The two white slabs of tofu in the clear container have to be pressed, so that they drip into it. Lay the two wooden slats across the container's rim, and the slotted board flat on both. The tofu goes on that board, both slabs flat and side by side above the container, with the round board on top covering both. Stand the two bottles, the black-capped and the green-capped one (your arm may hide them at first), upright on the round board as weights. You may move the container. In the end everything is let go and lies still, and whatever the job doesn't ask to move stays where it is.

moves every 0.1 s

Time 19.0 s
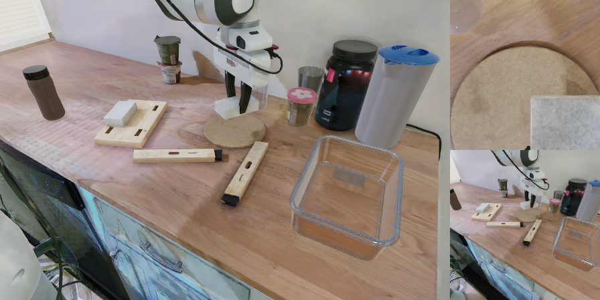C538 R504592419499600499557500418049e445488323

R389514540501454500500e472495502
R394513528501457499500e475495500
R407512516501461499500e478496497
R423510508501468500500e483497497
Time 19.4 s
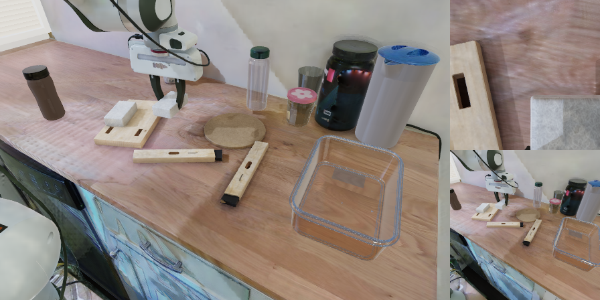C538 R459598430500600500595500469049e435486323

R445507503501477500500e488498497
R470503500500487500500e494499498
R492501499500496500500e498499499
R502500500
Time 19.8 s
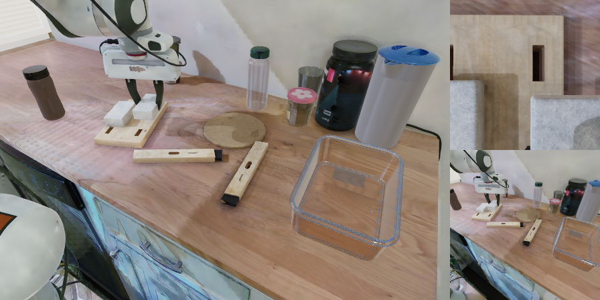C538 R448599430500600500599500485049e432485322

hold
hold
hold
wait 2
R489506506
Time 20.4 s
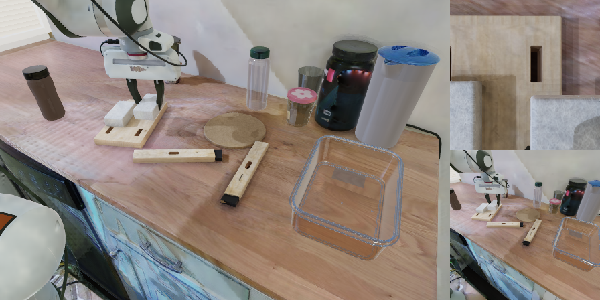C538 R447599430500600500599500485049e432485323

R477513513
R480518512
R492519507
R503513501
